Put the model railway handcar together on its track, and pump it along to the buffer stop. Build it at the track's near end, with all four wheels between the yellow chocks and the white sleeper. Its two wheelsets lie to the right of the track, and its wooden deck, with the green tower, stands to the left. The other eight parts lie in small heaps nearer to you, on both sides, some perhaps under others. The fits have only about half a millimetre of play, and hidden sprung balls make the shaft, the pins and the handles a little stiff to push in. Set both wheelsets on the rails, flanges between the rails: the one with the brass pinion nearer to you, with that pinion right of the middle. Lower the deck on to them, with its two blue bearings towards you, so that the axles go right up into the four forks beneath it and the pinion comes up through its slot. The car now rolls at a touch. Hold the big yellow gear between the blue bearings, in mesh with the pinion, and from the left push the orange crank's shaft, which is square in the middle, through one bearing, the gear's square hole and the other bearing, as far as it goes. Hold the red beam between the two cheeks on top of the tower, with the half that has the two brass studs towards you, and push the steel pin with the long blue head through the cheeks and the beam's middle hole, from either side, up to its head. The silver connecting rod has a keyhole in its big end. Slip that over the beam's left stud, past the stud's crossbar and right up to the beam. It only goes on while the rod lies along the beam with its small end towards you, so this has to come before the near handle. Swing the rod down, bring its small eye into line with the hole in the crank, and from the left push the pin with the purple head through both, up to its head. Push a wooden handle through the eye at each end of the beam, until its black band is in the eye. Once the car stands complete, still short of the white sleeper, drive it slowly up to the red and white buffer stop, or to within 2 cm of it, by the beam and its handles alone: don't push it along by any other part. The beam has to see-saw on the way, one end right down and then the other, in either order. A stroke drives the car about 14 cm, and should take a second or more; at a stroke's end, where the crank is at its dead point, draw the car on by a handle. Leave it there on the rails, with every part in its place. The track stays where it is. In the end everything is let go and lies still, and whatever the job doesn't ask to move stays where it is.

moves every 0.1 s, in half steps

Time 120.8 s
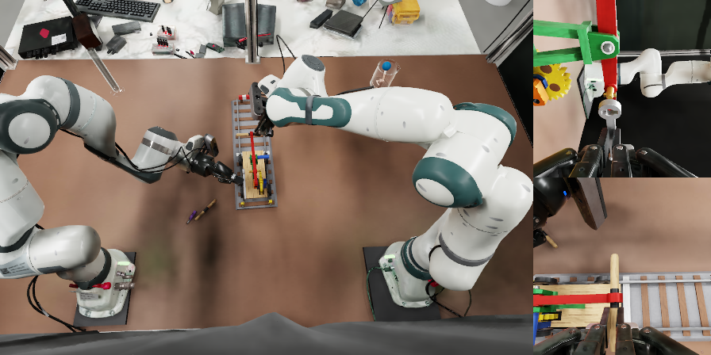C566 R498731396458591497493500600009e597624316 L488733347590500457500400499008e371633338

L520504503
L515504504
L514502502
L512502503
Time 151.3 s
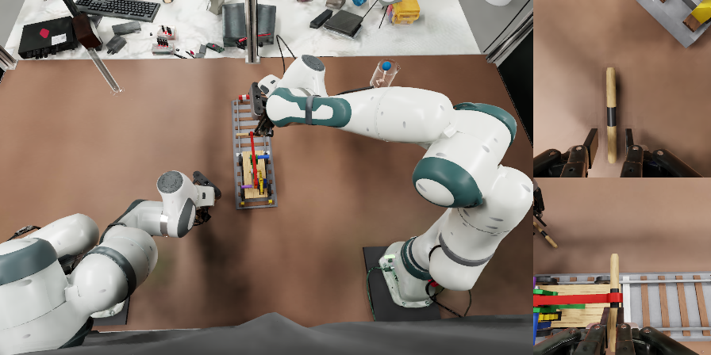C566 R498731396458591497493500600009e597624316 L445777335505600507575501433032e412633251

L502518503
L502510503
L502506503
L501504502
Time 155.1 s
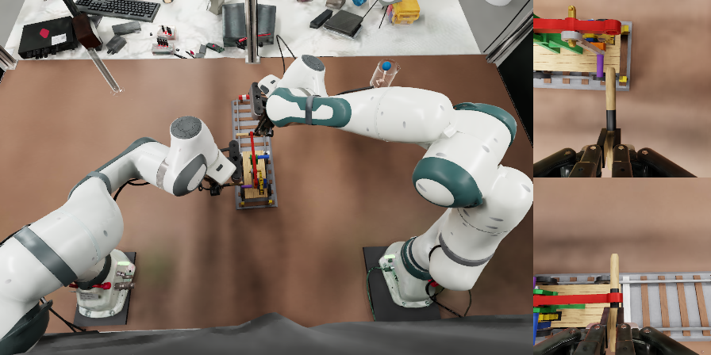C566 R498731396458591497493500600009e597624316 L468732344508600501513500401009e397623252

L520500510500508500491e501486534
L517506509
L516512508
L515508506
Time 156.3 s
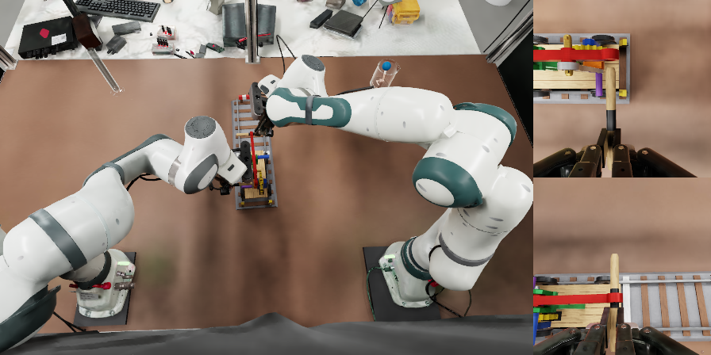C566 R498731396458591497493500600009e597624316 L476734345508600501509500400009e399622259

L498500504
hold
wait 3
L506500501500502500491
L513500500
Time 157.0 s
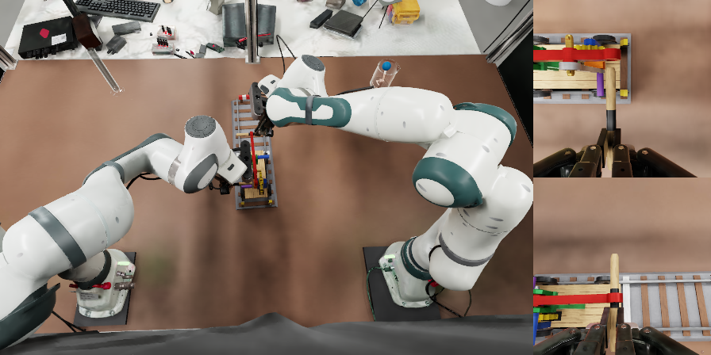C566 R498731396458591497493500600009e597624316 L476734346508600501509501400009e399621260

L517500499500502503491
L514500502
L516500501
L517500502
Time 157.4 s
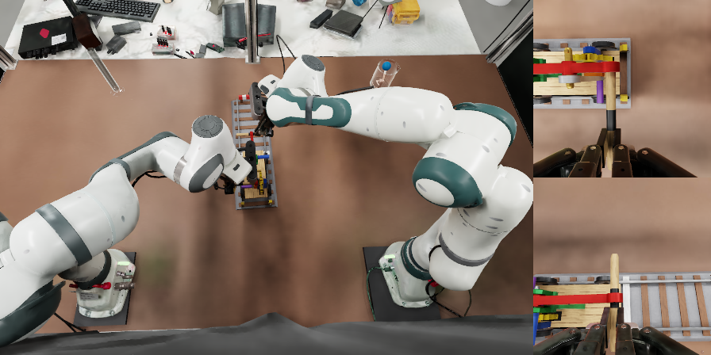C566 R498731396458591497493500600009e597624316 L479734346507600501508501400009e401622262

L521500501
L524500502
R499502498 L524500502
R497500500 L524500502
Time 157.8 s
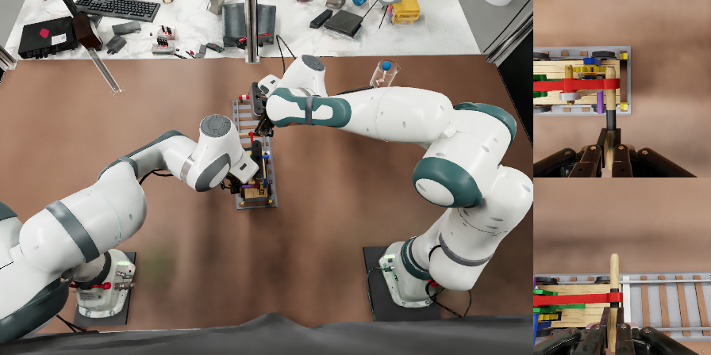C566 R498731396458591497493500600009e597624316 L483734346507600501508501400009e403622263

L527500502
L527500502
L524500502
L521500501
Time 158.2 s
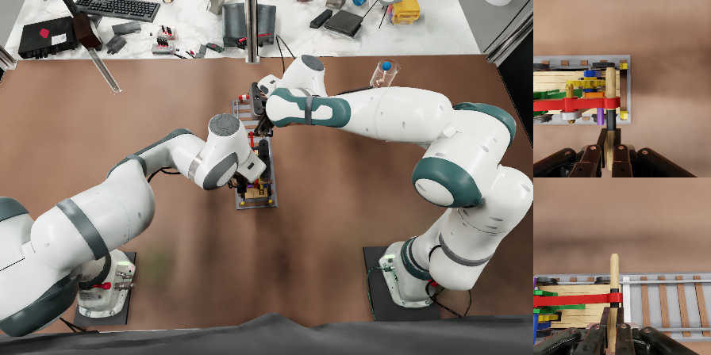C566 R498731396458591497493500600009e597624316 L489734347507600501508501400009e407623265

L518502501
L511502502
L510502500
L513500500
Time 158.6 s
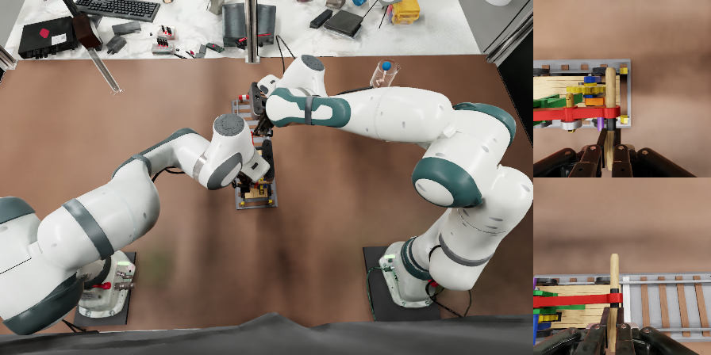C566 R498731396458591497493500600009e597624316 L491734347507600501508501400009e408624266

L516500501
L516500501
L508502501
L504502499
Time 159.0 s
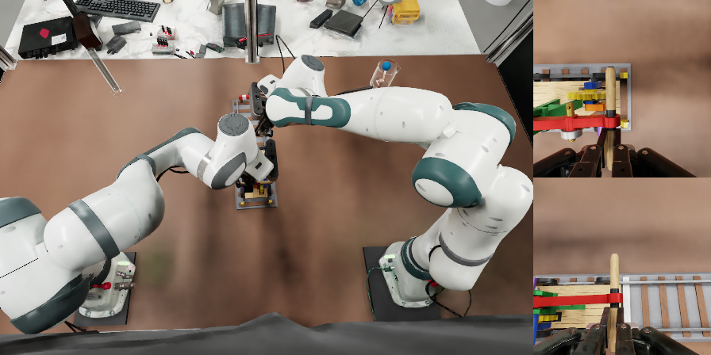C566 R498731396458591497493500600009e597624316 L493734347507600501508501400009e410625266

hold
hold
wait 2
R500500500500500500520
R500500500500500500520
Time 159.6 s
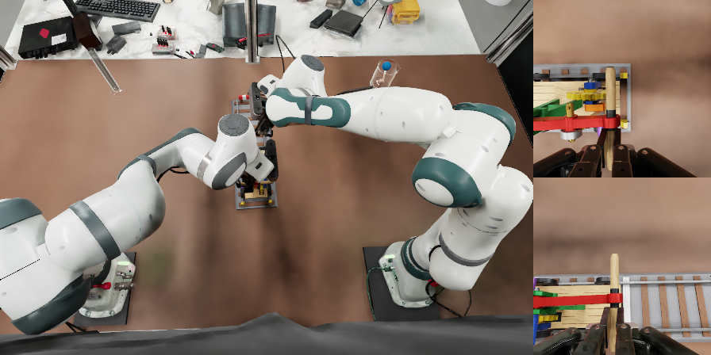C566 R498731396458591497493500600014e597624316 L493735347507600501508501400009e410626266

R500502500500500500520
R500502500500500500511
hold
hold
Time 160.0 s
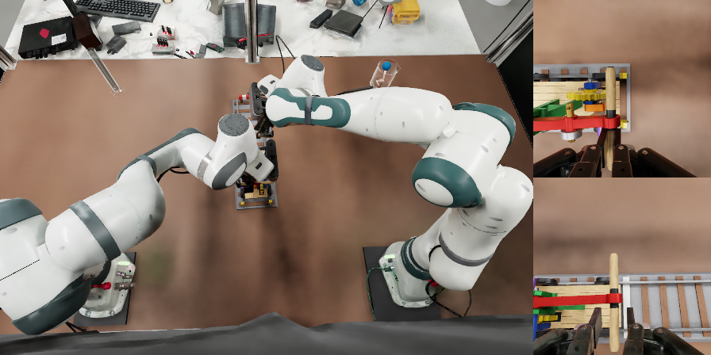C566 R498731396458591497493500600029e597623316 L493735347507600501508500400009e410626265

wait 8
R514476499
R528454501
R546444501
R553454500
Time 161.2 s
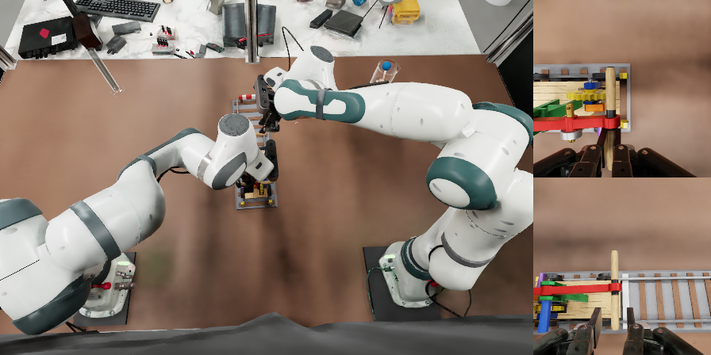C566 R503723396457590497493500600029e603620313 L493735347507600501508500400009e411626266

R557472502 L498508514
R560476502 L495514526
R564474502 L493518538
R567474502 L497518535
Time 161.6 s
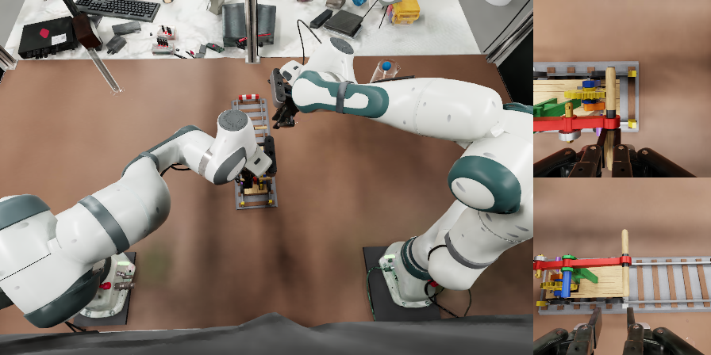C566 R515718398457590497493500600029e610617311 L492737352507600501508500400009e413627268

R539486498 L497516530
R513496498 L497516530
R495502496 L497512532
L497510532
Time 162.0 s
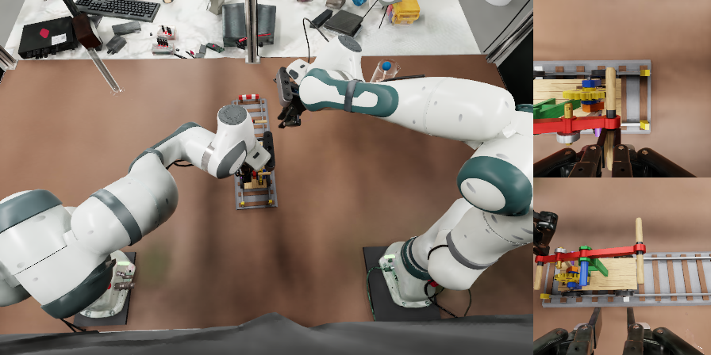C566 R518717397457590497492500600029e613616309 L491740359507600501508500400009e417629271

L497506532
L499504531
L499502531
L499502531
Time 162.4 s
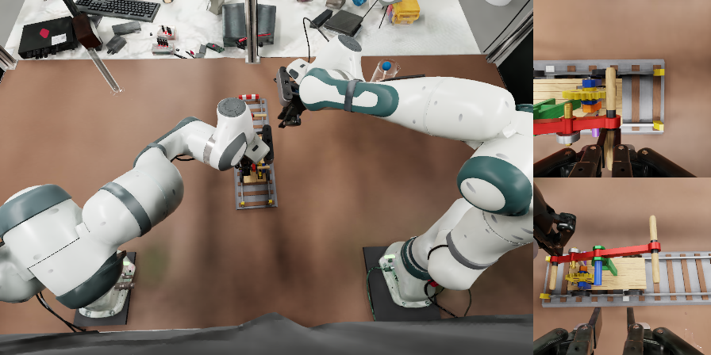C566 R518716397458590497493500600029e613616309 L491741365507600501508500400009e420631274

L499498531
L499496531
L499492531
L499490531
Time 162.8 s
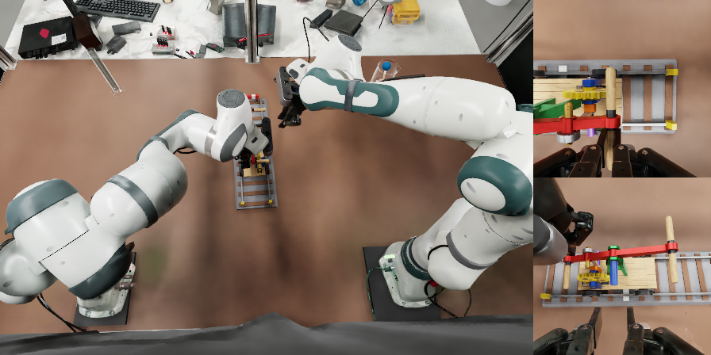C566 R518716397458591497493500600029e613616309 L490741371507600501508500400009e422632278

L499488531
L499486531
L500482533
L500480533
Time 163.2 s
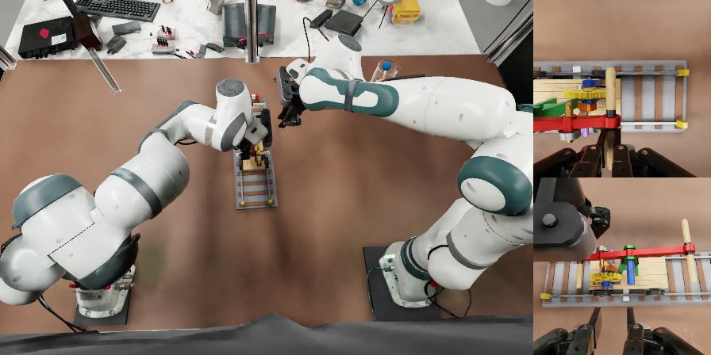C566 R518716397458591497493500600029e613616309 L490738378507600501508500400009e423633281

L499480531
L496480531
L497478532
L497476532
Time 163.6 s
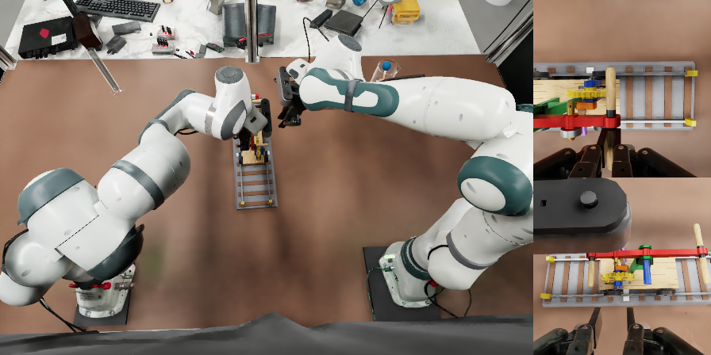C566 R518716397458591497493500600029e613616309 L489734384507600501508500400009e424634285

L497478532
L497478532
L497480532
L497480532
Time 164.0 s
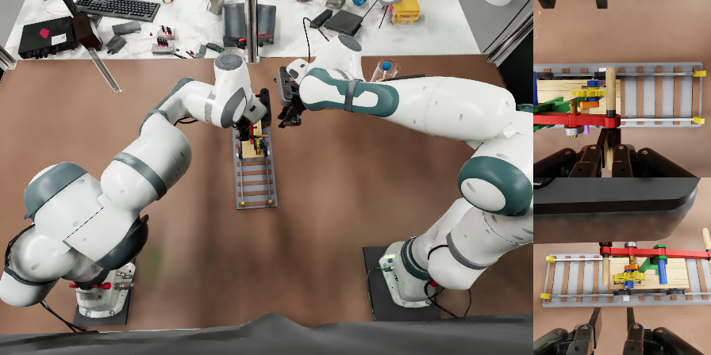C566 R518716397458591497493500600029e613616309 L489730391507600501508500400009e425635289

L497484532
L497484532
L497486532
L497488532
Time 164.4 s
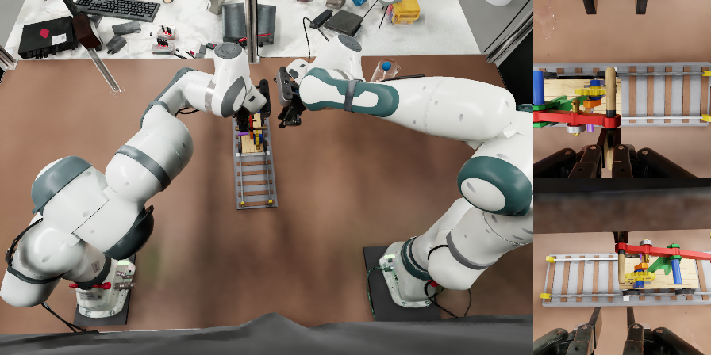C566 R518716397458591497493500600029e613616309 L488727397507600501508500400009e426637293

L497492532
L497496532
L498498534
L498500534
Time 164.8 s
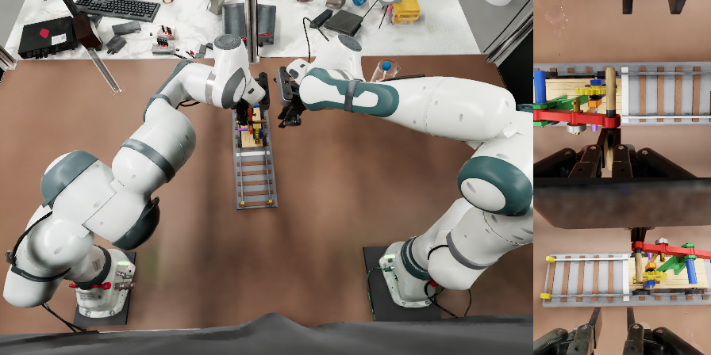C566 R518716397458591497493500600029e613616309 L488727404507600501508500400009e428639297

L499504531
L498508527
L499508518
L501504514
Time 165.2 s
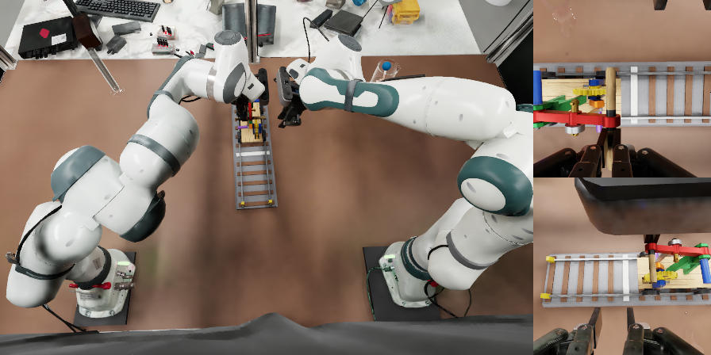C566 R518716397458591497493500600029e613616309 L487728408507600501508500400009e429642301

L500504513
L498506514
L498506514
L500504513
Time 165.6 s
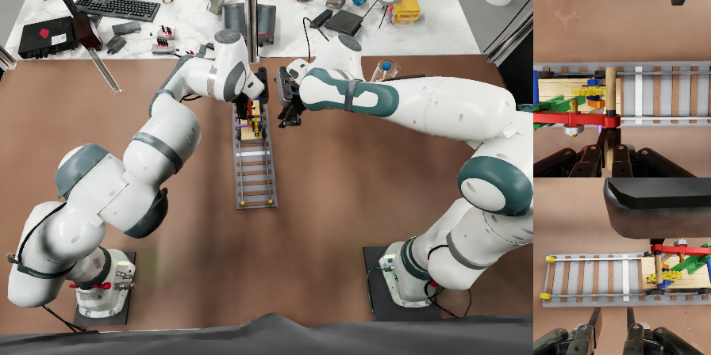C566 R518716397458591497493500600029e613616309 L487730411507600501508500400009e430644303

L500502507
hold
hold
hold
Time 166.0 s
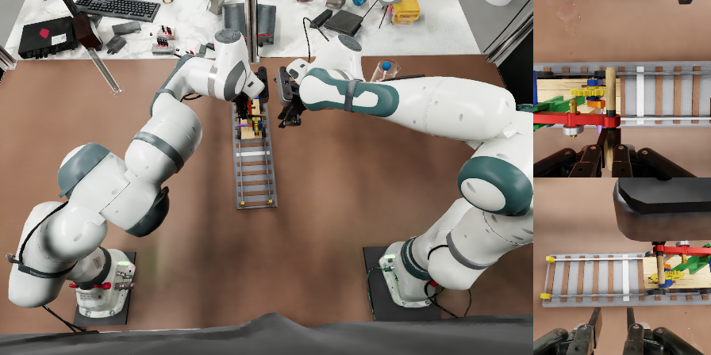C566 R518716397458591497493500600029e613616309 L487730412507600501508500400009e430644304

hold
hold
L500498500500500500521
L500498500500500500521
L499498498500500500520
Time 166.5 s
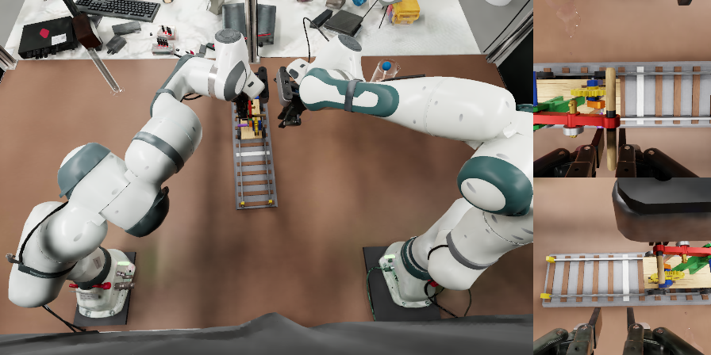C566 R518716397458591497493500600029e613616309 L487730412507600501508500400019e430644304

L499498498500500500511
hold
hold
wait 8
L497474500
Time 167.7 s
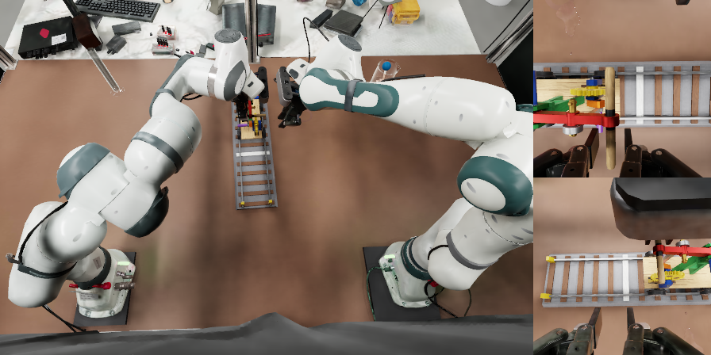C566 R518716397458591497493500600029e613616309 L487729412507600501508500400030e429643304

L494448499
L485432496
L478440497
L470452497
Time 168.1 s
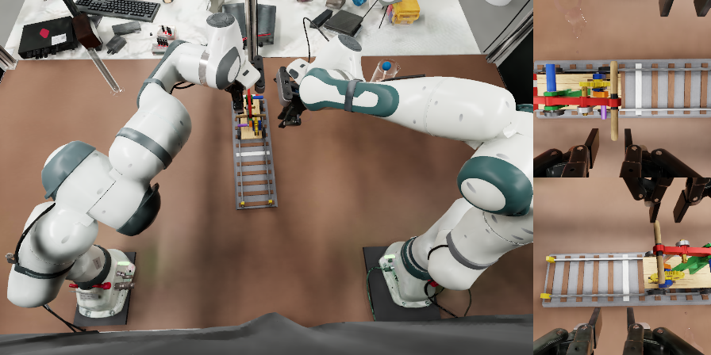C566 R518716397458591497493500600029e613616309 L483717412507600501508500400030e426639303

L466452495
L476470495
L492492496
L503508500
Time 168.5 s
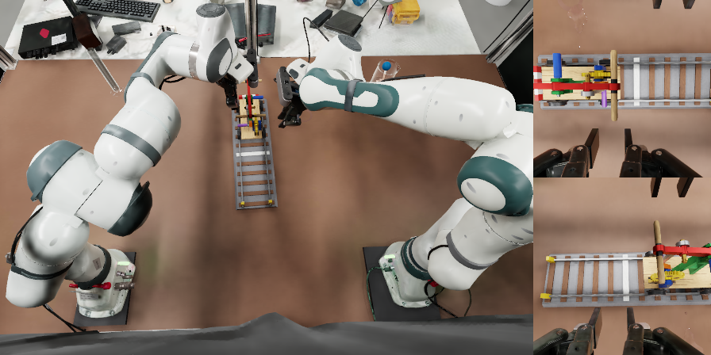C566 R518716397458591497493500600029e613616309 L479712411507600501508500400030e423636302

L504506502
hold
hold
hold
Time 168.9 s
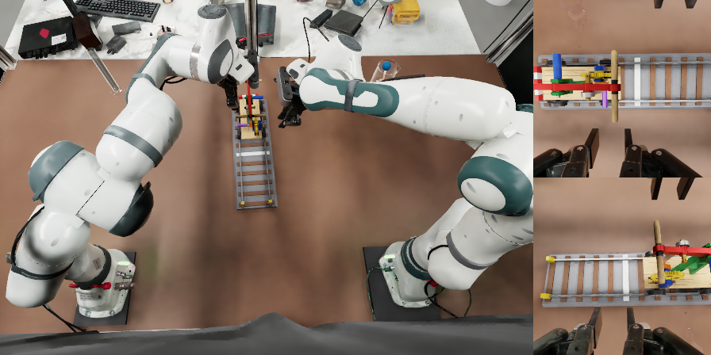C566 R518716397458591497493500600029e613616309 L480712411507600501508500400030e424636301

hold
hold
hold
hold
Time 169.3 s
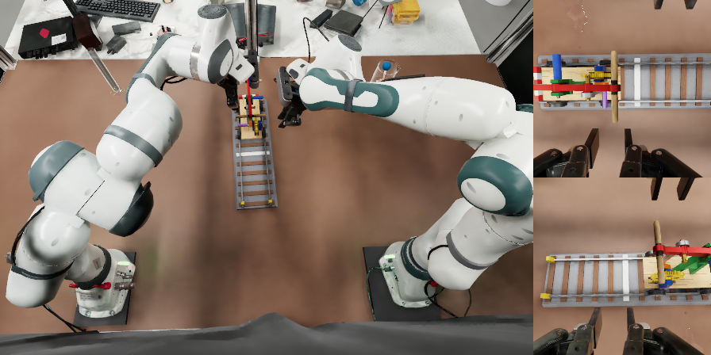C566 R518716397458591497493500600029e613616309 L480712411507600501508500400030e424636302

hold
hold
hold
hold
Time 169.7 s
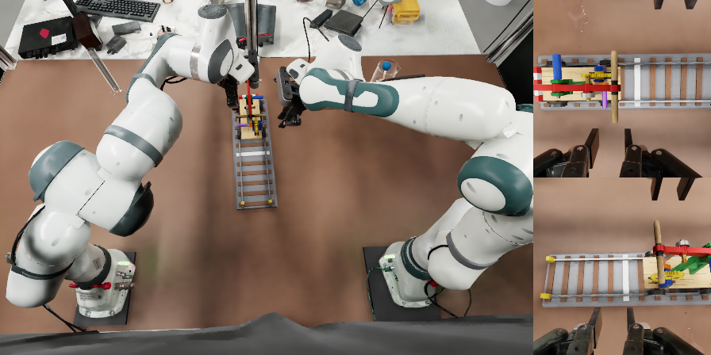C566 R518716397458591497493500600029e613616309 L480712411507600501508500400030e424636302

hold
hold
hold
hold
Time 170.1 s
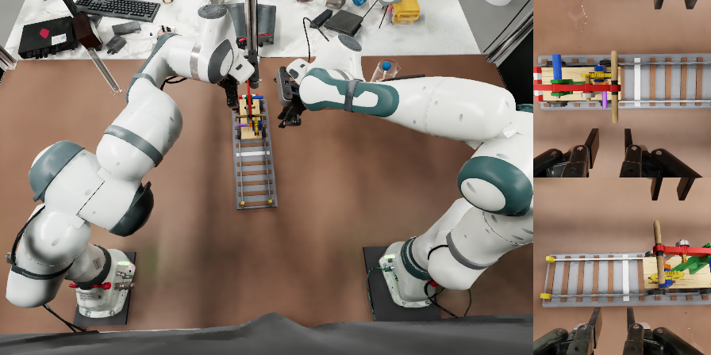C566 R518716397458591497493500600029e613616309 L480712411507600501508500400030e424636302

done
